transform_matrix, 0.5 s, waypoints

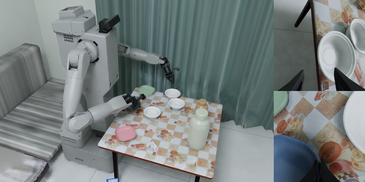R 311 58 64, 15 68 -72, 70 -58 -41, 5. L 496 460 95, 57 -46 -68, -9 -86 51, 45. Camera 856 -1445 1303, -29 77 -56, 94 35 0
right matrix: 0.696 0.702 0.150 0.311 0.442 -0.583 0.682 0.058 0.567 -0.408 -0.716 0.064; gripper: 0.005
left matrix: 0.818 -0.088 0.568 0.496 0.229 -0.856 -0.462 0.460 0.527 0.509 -0.681 0.095; gripper: 0.045

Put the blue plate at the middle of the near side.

right matrix: 0.768 0.589 0.250 0.315 0.316 -0.689 0.653 0.011 0.557 -0.422 -0.715 0.056; gripper: 0.000
left matrix: 0.825 -0.082 0.559 0.518 0.237 -0.848 -0.474 0.432 0.513 0.523 -0.680 0.054; gripper: 0.046
